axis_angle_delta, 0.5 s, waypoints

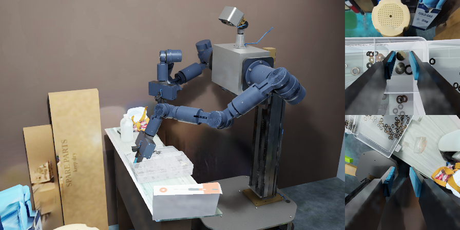R 367 -152 201, 1 0 -100, 55 -84 1, 27. L 588 83 25, 43 -3 -90, -4 -100 1, 25. Camera 952 1616 860, -32 -88 -34, -94 34 0

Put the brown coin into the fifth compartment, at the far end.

right position: 0.0 0.0 0.0; gripper: 2.7
left position: -0.7 -0.3 2.2
